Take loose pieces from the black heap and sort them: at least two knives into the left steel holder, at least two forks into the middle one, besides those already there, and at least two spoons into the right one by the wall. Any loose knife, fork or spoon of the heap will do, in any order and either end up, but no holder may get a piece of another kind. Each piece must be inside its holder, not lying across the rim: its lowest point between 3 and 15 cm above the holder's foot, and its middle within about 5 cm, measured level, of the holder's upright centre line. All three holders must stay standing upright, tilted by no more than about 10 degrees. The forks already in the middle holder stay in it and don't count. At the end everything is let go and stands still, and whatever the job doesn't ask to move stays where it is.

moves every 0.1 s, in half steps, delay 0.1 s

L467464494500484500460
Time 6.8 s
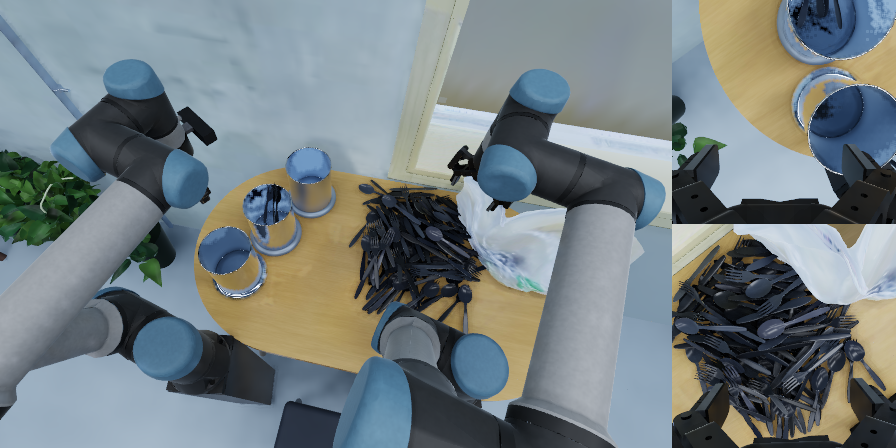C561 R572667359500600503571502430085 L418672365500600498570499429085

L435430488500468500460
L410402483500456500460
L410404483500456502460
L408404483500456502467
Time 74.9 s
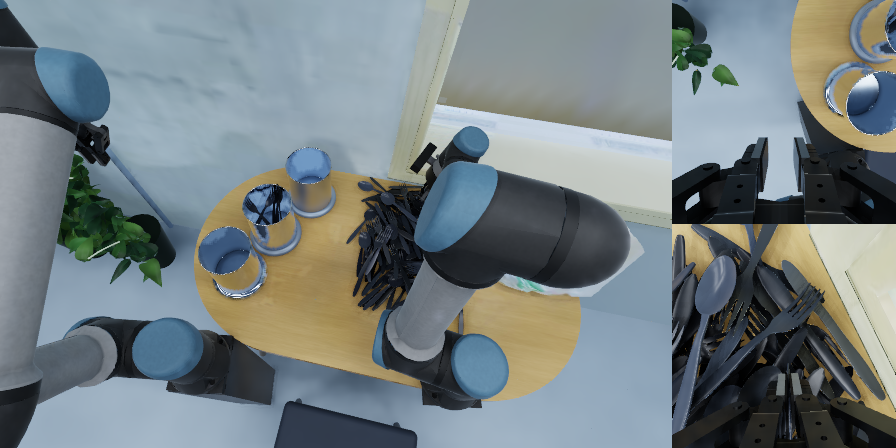C561 R563730398483598512559500581002 L386637359500600498597499477020

R500492502
R500494500
R500496500
hold
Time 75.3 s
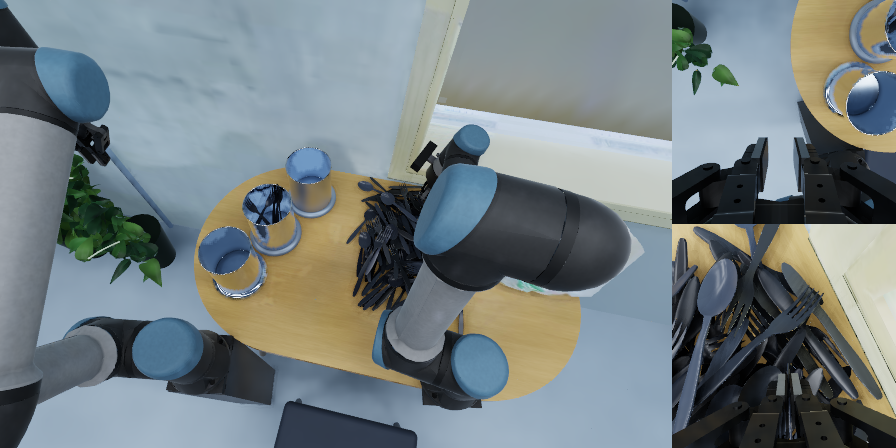C561 R563729399483598512559500581002 L386637359500600498597499477020

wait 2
R500498500
R500496500
R498494500
R498494502
R498494502
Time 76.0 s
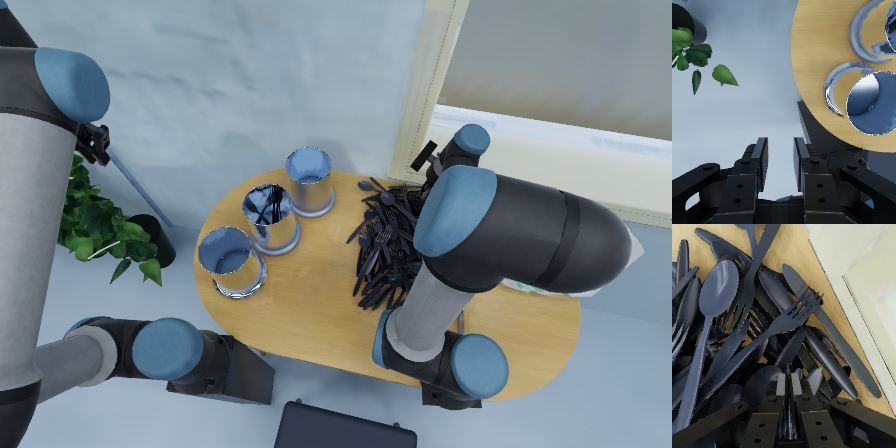C561 R563728399483598512559500581002 L386637359500600498597499477020

R500494502
R498494502
R498494502
R498496502
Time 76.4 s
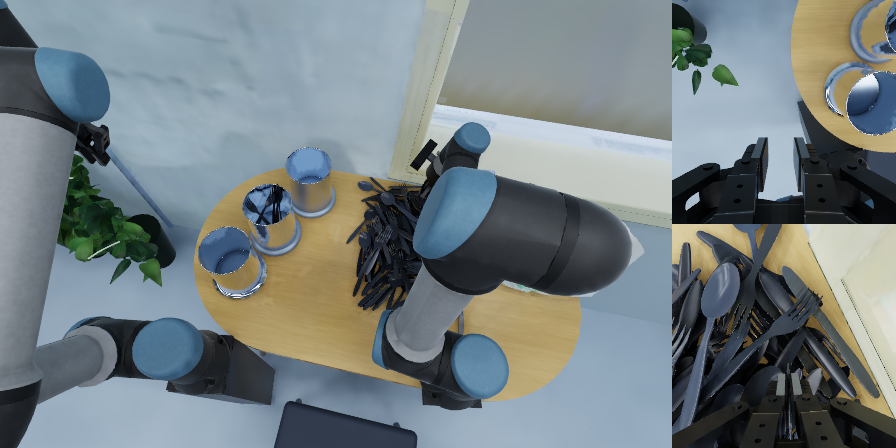C561 R563727399483598512559500581002 L386637359500600498597499477020

hold
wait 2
R487474494
R476448485500498502498
R453426471502490509498
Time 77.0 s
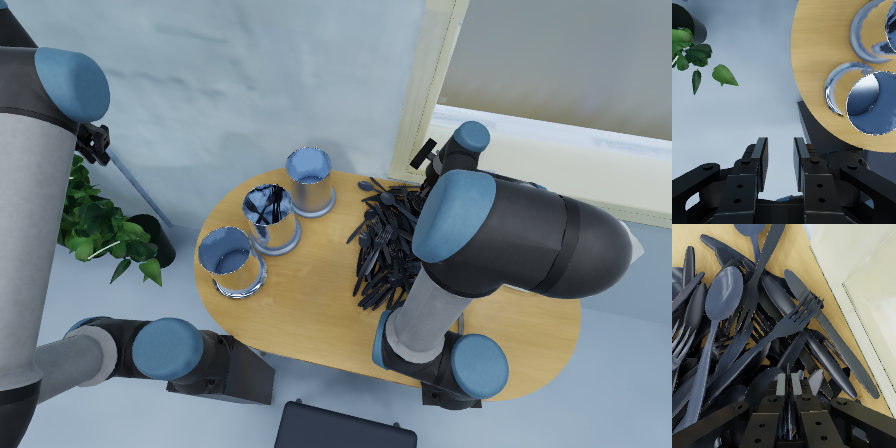C561 R561724398483598512559500581002 L386637359500600498597499477020

R440424462503482517498
R423424453504474523498
R420424451501472527498
R416424448501472527498
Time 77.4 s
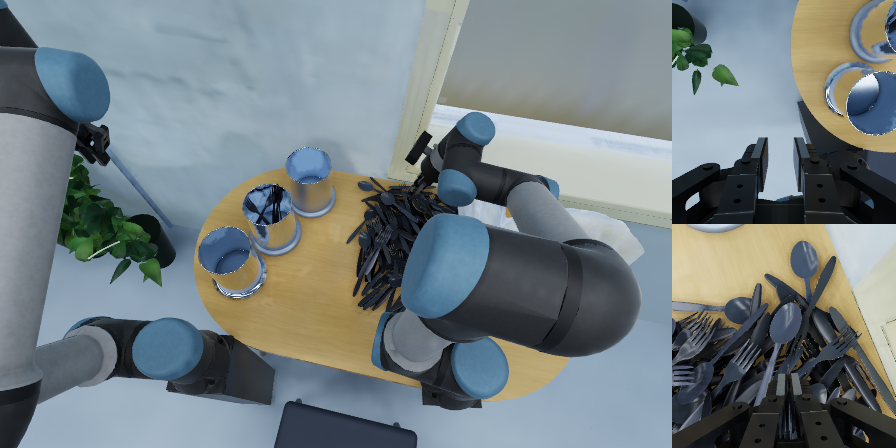C561 R552712392474596512551504586002 L386637359500600498597499477020

R416424448501472527498
R416424448503470527498
R418424450503470529498
R418424450503470529498
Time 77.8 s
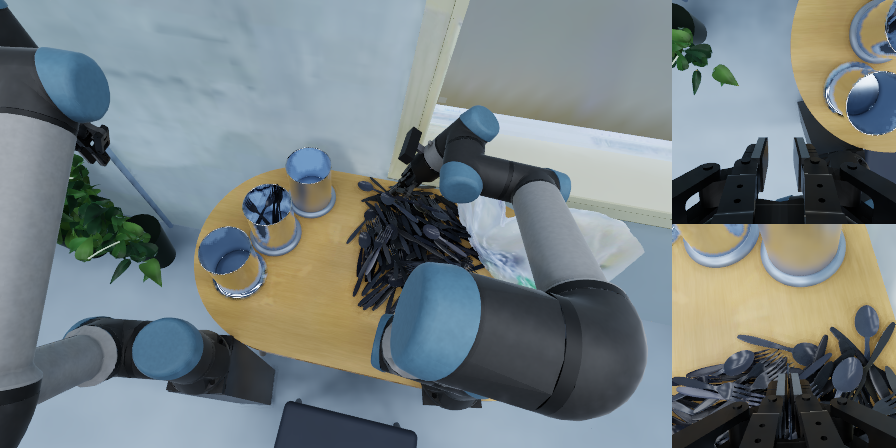C561 R535697382454589505531511595002 L386637359500600498597499477020

R418424450503472527498
R416424448503470527498
R418424448503470527498
R418424448503470529498
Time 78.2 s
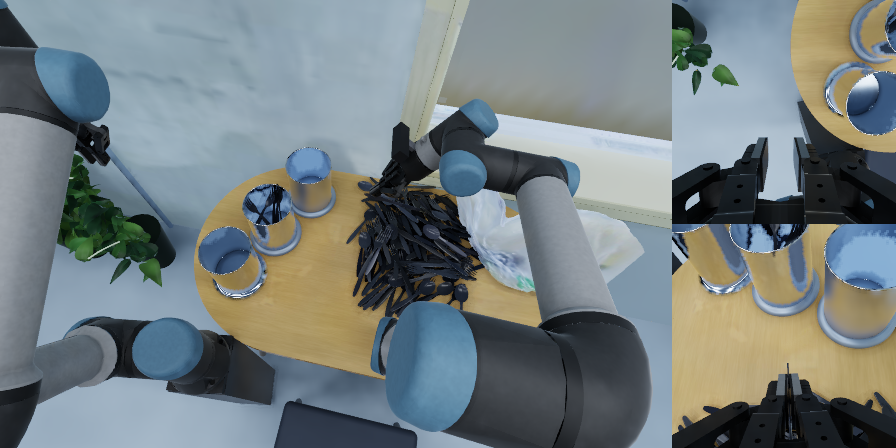C561 R520683372439579496511513599002 L386637359500600498597499477020

R418424450503472527498
R418424450503472527498
R418424448503470527498
R418424448503470529498
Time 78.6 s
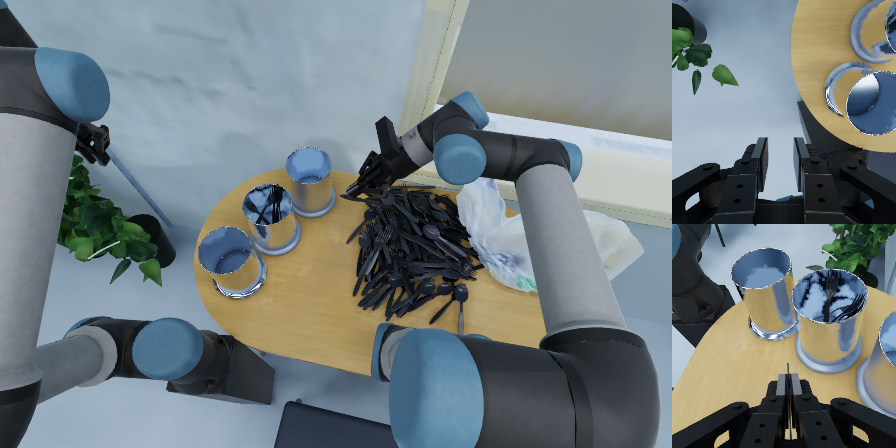C561 R505670363428568485491512599002 L386637359500600498597499477020

R418424448503470529498
R449452468501482516498
R478480488501492506498
hold
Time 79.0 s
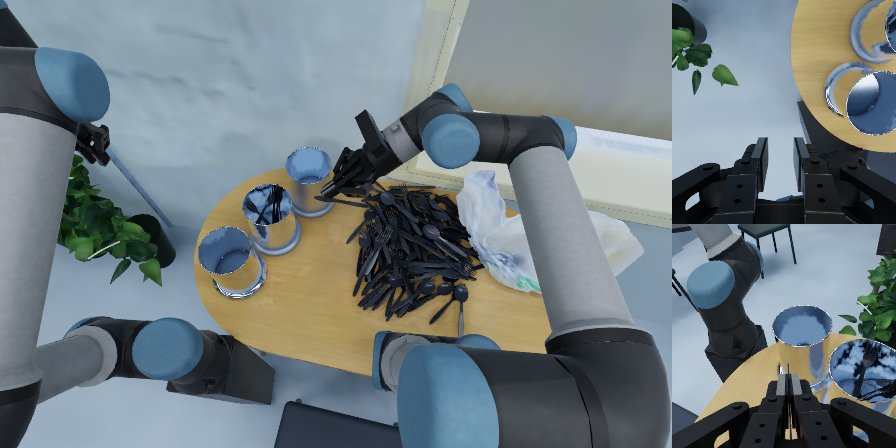C561 R493658355422558474474508596002 L386637359500600498597499477020

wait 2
R495502503
R484506509
R466512516502500500498
R445516522502498502498
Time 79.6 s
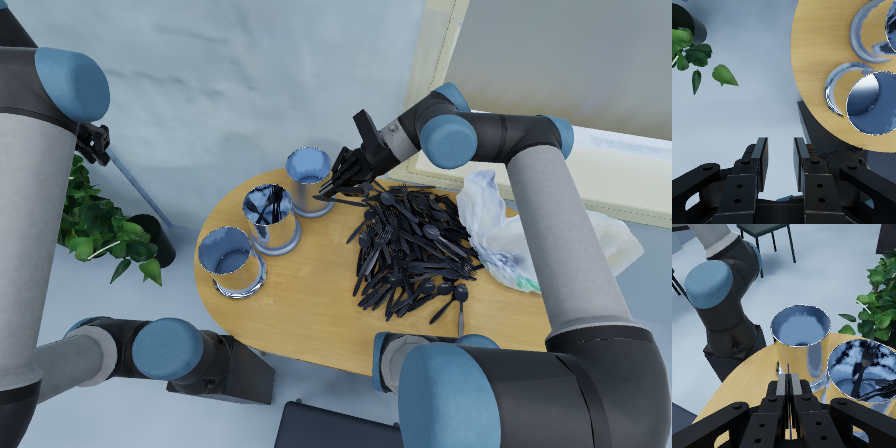C561 R492658356422558475474508596002 L386637359500600498597499477020

R426520525504496503498
R406522523503494505498
R391524516503494505498
R377524506503494507498
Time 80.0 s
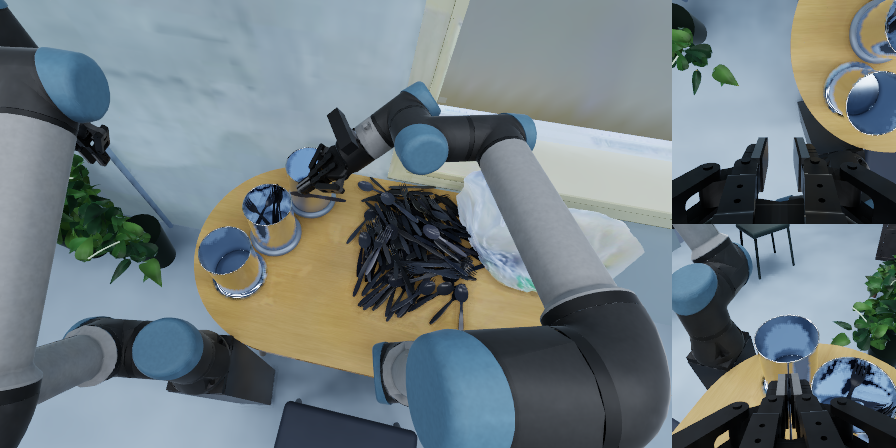C561 R478662360422557474472504596002 L386637359500600498597499477020

R367522492502492509498
R360520476500490510498
R359520460498488512498
R364518446498488512498
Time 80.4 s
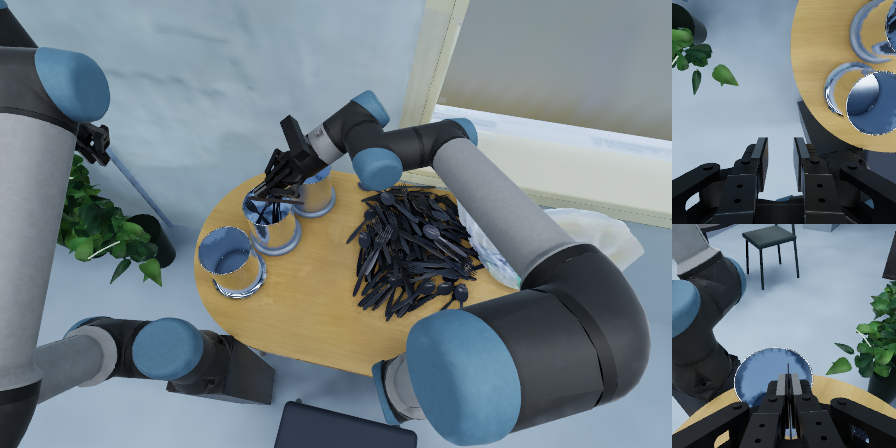C561 R454665358420553471466501594002 L386637359500600498597499477020

R374516436496488511498
R387514430496488511498
R403514429494488511498
R421512434494490509498
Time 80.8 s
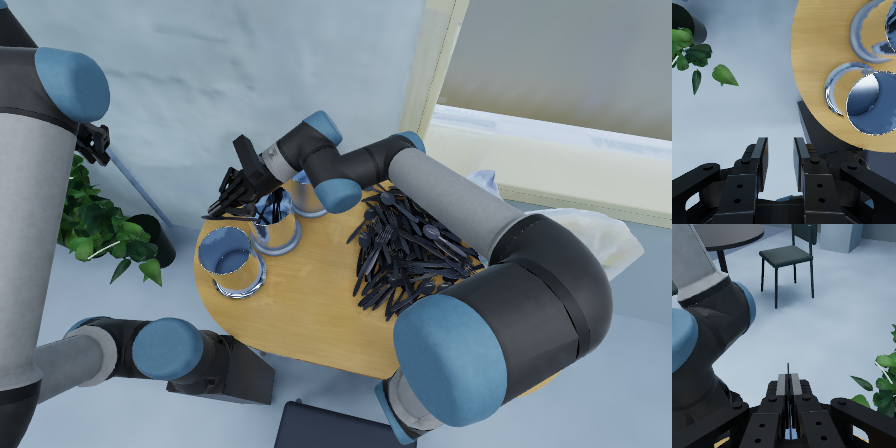C561 R431667347419546464459499591002 L386637359500600498597499477020

R443510447495492507498
R466508465497494504498
R487506483
R497506495
